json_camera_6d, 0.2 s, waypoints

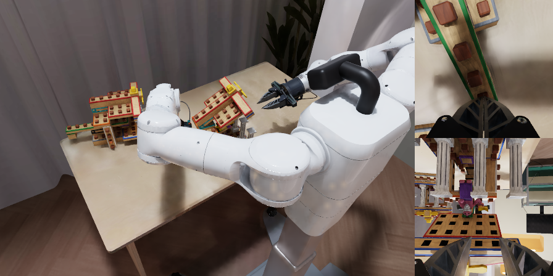R 206 -126 1159, -89 45 -7, 38 67 -64, 32. L -141 47 1194, 1 70 72, 8 71 -70, 0. Camera 957, 0 -70 -71
{"right": {"position": [0.206, -0.126, 1.159], "rotation": [0.239, 0.599, 0.765, 0.382, 0.666, -0.641], "gripper": 0.032}, "left": {"position": [-0.141, 0.047, 1.194], "rotation": [0.997, -0.063, 0.054, 0.083, 0.714, -0.695], "gripper": 0.000}}

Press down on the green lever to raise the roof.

{"right": {"position": [0.214, -0.130, 1.160], "rotation": [0.242, 0.597, 0.765, 0.379, 0.667, -0.641], "gripper": 0.033}, "left": {"position": [-0.138, 0.056, 1.197], "rotation": [0.997, -0.063, 0.050, 0.080, 0.705, -0.705], "gripper": 0.000}}
